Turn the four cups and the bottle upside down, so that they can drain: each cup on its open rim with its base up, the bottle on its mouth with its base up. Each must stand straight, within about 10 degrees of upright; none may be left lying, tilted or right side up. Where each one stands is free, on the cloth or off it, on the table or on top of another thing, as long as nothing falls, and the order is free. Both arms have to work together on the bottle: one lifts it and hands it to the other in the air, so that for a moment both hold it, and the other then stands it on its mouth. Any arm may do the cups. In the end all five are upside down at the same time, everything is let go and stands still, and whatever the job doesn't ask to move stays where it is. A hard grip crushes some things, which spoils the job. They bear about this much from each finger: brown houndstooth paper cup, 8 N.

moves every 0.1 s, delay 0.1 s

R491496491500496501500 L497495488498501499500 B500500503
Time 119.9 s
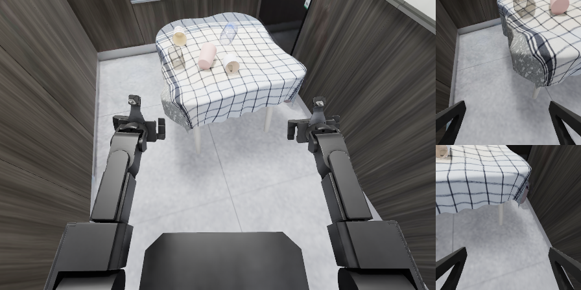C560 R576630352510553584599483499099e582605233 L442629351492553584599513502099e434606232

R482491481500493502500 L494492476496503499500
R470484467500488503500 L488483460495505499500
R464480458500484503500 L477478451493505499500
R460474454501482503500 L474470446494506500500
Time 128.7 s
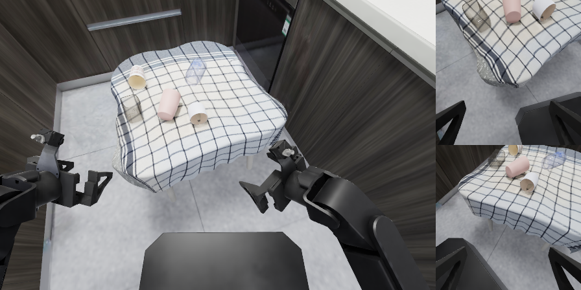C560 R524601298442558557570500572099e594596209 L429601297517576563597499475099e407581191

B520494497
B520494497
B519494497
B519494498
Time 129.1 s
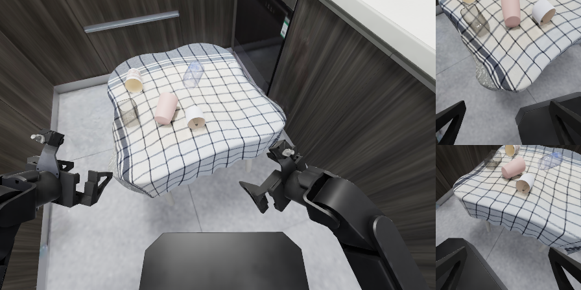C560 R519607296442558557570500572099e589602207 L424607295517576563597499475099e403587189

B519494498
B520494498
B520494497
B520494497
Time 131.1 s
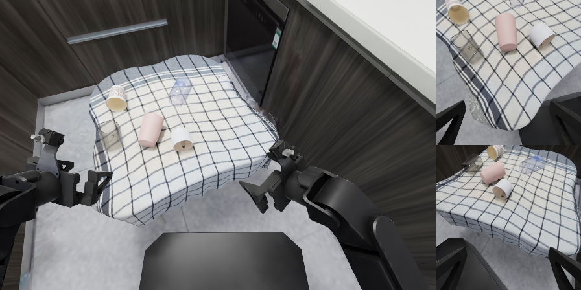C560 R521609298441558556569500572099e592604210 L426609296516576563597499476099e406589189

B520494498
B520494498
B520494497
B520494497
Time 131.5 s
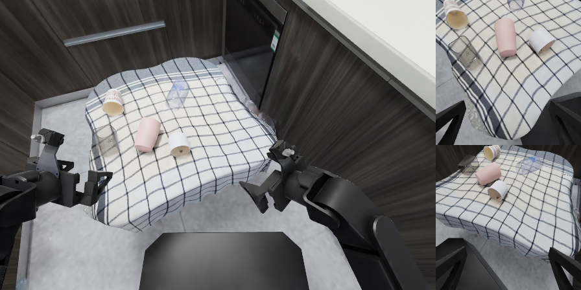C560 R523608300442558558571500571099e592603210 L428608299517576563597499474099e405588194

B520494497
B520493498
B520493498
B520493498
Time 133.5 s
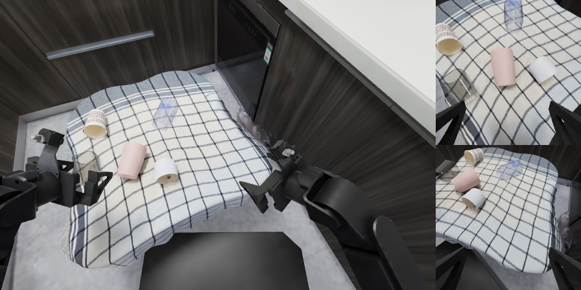C560 R524607297441558557569500572099e595602208 L429607296516576563597499476099e409587190

B520499498
B520499498
B520500498
B520500497
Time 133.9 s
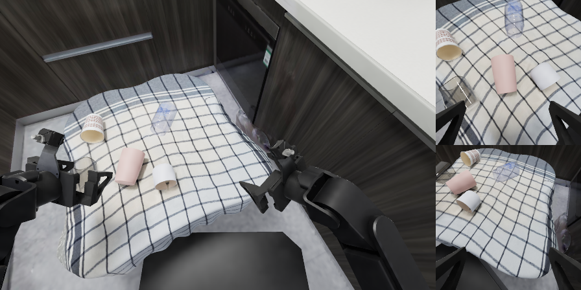C560 R525609298441558557570500572099e595604209 L430609296516576563597499475099e409589190

B520500497
B520500498
B520500498
B521500498
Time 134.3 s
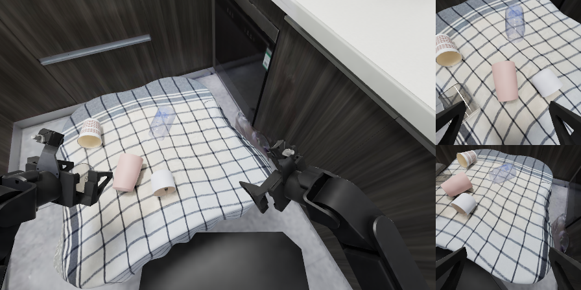C560 R520605296442558557570500571099e589600207 L425605296517576563597499475099e403585190

B521500498
B521499498
B520499497
B520499497
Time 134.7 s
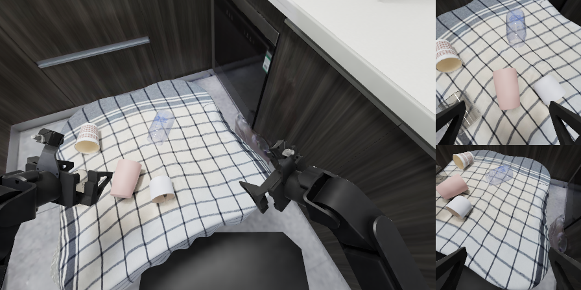C560 R523603299441558557569500572099e593598210 L428603297516576563597499476099e407583191

B520500497
B520500498
B520500498
B520500498
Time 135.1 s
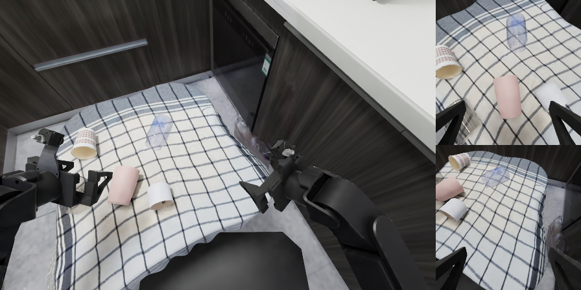C559 R521604297442558557570500571099e591599207 L426604296517576563597499475099e405584191

B520500498
B520500498
B516499498
B511499499
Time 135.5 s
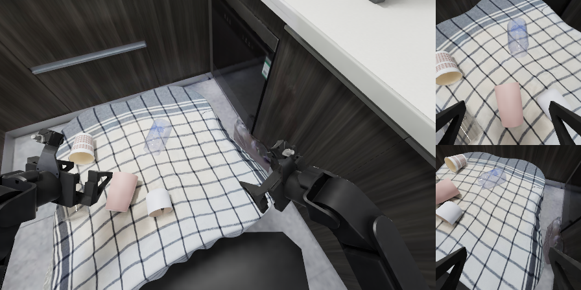C560 R521604296442558557570500572099e591599207 L426604295517576563597499475099e405584189

B506499499
hold
hold
hold
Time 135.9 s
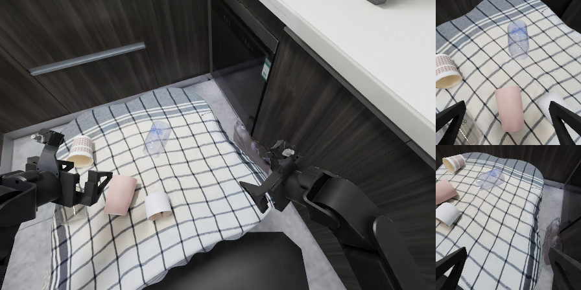C560 R522605296442558557570500572099e592600207 L427605295516576563597499475099e406586190

L506506511
L512511521501499500500
L522518536503499498500
L529524543503499497500
L534532548502499496500
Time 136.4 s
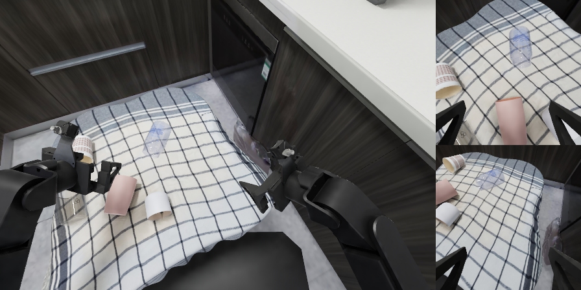C560 R522605296442558557570500572099e592600207 L432610306514574565597503476099e410592199

L533533551502498496500
L530537546501498496500
L528539541501499497500
L519537528
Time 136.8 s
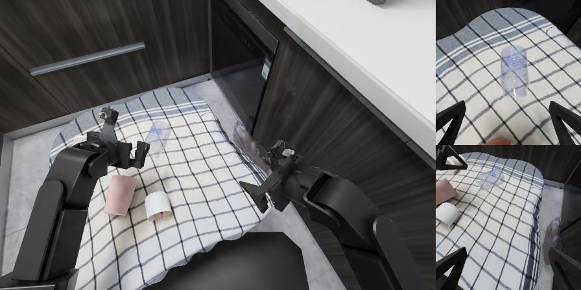C560 R522605296442558557570500572099e592600207 L441622325513570570598502479099e418600214

L514533519498500498500
L508520509
L507509504
L508502502
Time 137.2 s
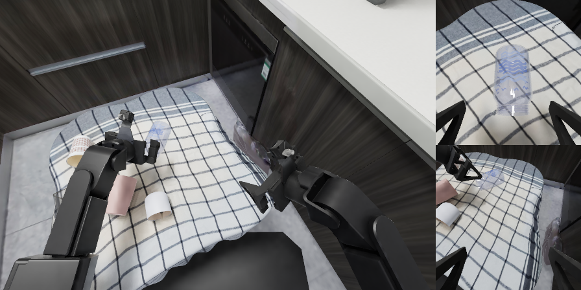C560 R522605296442558557570500572099e592600207 L443630329513571569598501480099e421602219

L507500503
L507500503
L507501503
L506501502
L503501501
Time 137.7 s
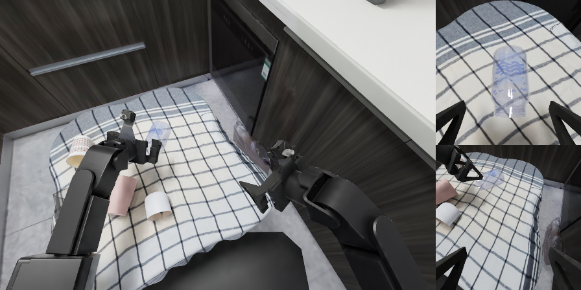C560 R522605296442558557570500572099e592600207 L444630329514571569598500479099e422602220

hold
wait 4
L502513505
L503526510
L504535511
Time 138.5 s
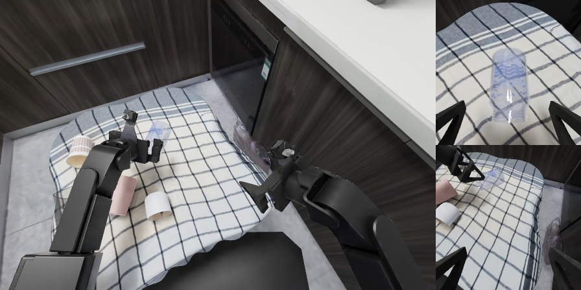C560 R522605296442558557570500572099e592600207 L445633332514570570598501479099e423603221

L503536510
L502530508
L501524506
L501517503
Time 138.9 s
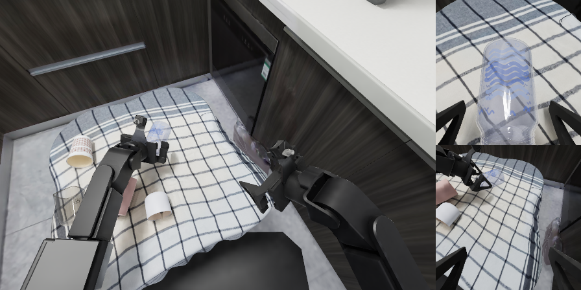C560 R522605296442558557570500572099e592600207 L446644336515570570598500479099e425603226

L500512502
L501507501500499499494
L500503500500499499494
L500501500500500500489
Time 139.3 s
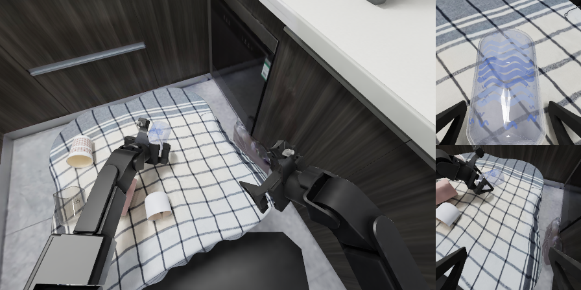C560 R522605296442558557570500572099e592600207 L447647337515571569598500479093e426604227

L498500500500500500489
L498500500500500500489
L498500500500500500489
L498500500500500500489
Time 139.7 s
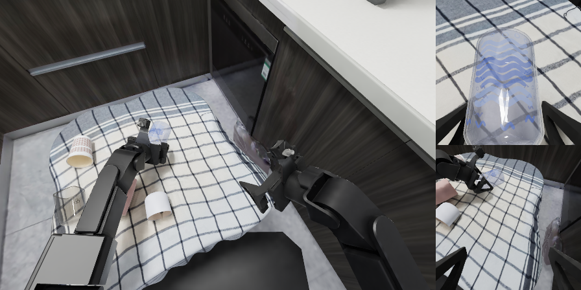C560 R522605296442558557570500572099e592600207 L447647337515571569598500479075e426604227

L498500500500500500489
L497500500500500500489
L497500500500499500489
L498500500500499500489
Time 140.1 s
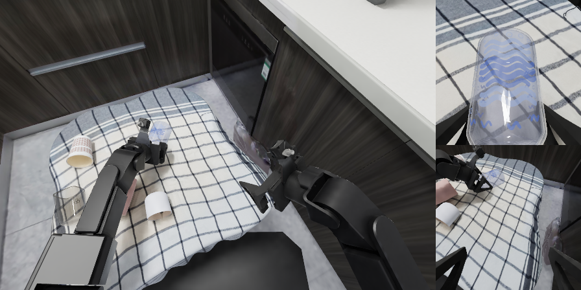C560 R522605296442558557570500572099e592600207 L447647337515571569598500479068e426604227

L499500500500500500494
L499500500500500500494
L500500500500500500494
L500500500500500500505
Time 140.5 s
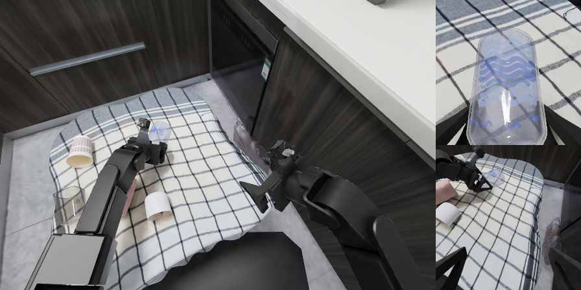C560 R522605296442558557570500572099e592600207 L447647337515571569598500479068e426604227

hold
hold
R497497504498498504500 L500487500502503500500
R494493509495497509500 L500475500503505499500
R494490519494497512500 L505460497508512499500
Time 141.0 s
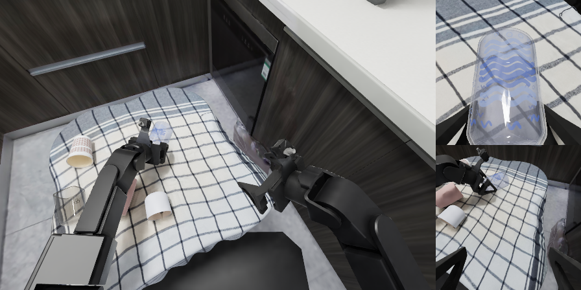C560 R519602296435555553567508574099e592601210 L449644336519570569597497476068e424603227

R494490523492496515500 L509453492512517499500
R494490526489495518500 L516454484513520499500
R494490528488495519500 L525458477512522497500
R493491529489496518500 L531459475512522495500
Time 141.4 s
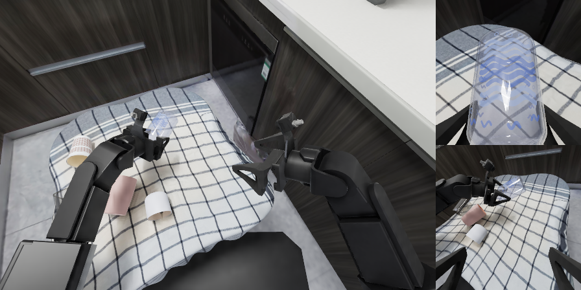C560 R514595303417541538553537576099e592602221 L457626333542556571587499450068e416600225

R490491527488496519500 L533461475512522495500
R486491526487495520500 L535463474510523494500
R482490526488495521500 L534463474509523493500
R480492523489495520500 L531465477509521494500
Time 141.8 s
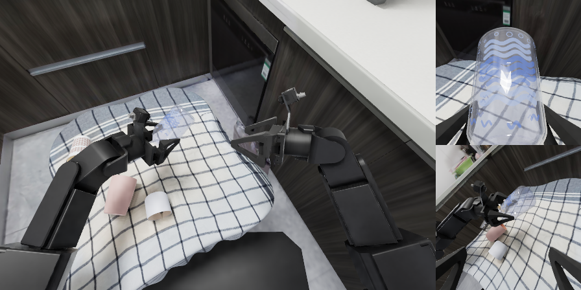C560 R510589313406521526533562571099e589603233 L471610323570539560566499425068e409596224

R478495518488495519500 L530465481509520493500
R474500513491496512500 L524470486507515494500
R471502511496498506500 L518478489505511497500
R479501505498499503500 L510489492503507499500
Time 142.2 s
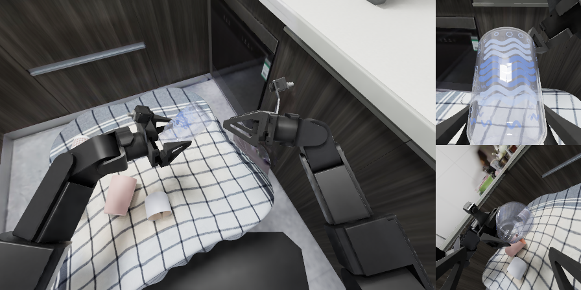C560 R503588318402507520519574565099e583604239 L481599317584526547548501412068e406594228

R489500502 L503495497501503500500
R495500501
R496500501
R496500501
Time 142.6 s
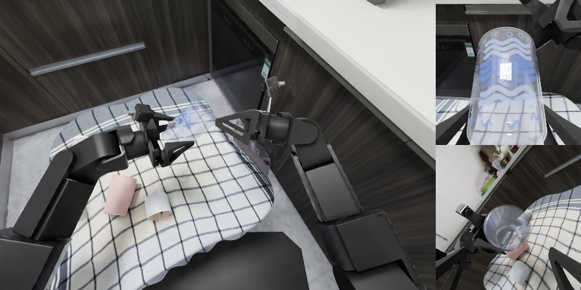C560 R501588318402506520517574565099e580605241 L482597317586525545546501411068e406594229

R496500501
R496500500
R496499500
R498500500
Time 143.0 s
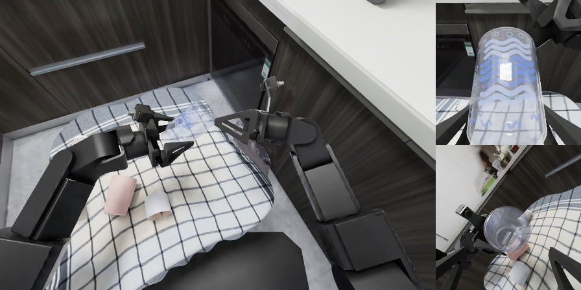C560 R500588318402505519517575564099e580605241 L482597316586526545546501411068e405593229

hold
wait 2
R488501502
R476501504
R470498504
